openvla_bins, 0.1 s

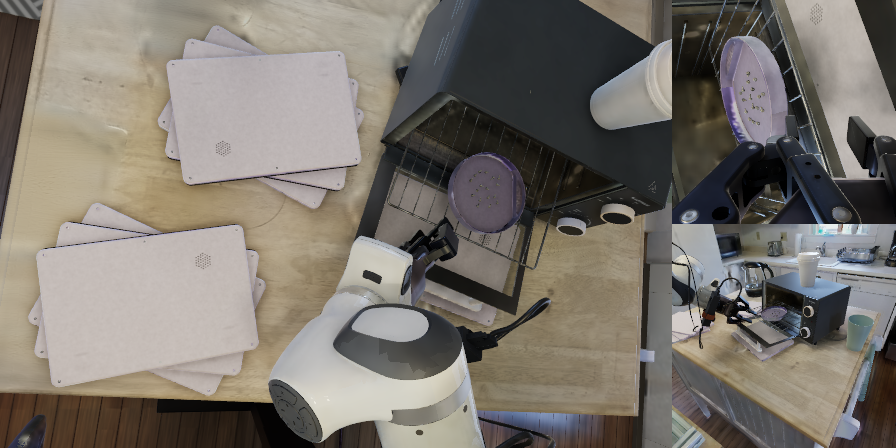R 136 13 704, 51 -45 73, -65 36 67, 42. Camera 735, 26 -8 -96

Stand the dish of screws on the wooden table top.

132 127 118 128 127 128 116
